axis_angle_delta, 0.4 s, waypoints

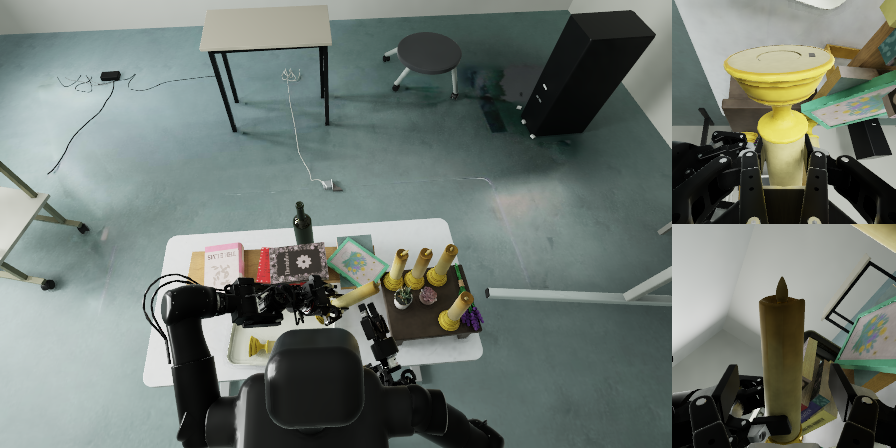R 316 -159 269, 92 33 19, 33 -42 -84, 75. L 336 -88 243, 22 -71 -67, 97 23 7, 41. Camera -82 -48 1383, 53 -2 -85, -4 -100 0

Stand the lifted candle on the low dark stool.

right position: 3.6 1.3 0.8; rotation: 0.89 -0.45 -0.01 0.7; gripper: 7.2
left rotation: 0.78 0.16 0.61 0.1; gripper: 0.0
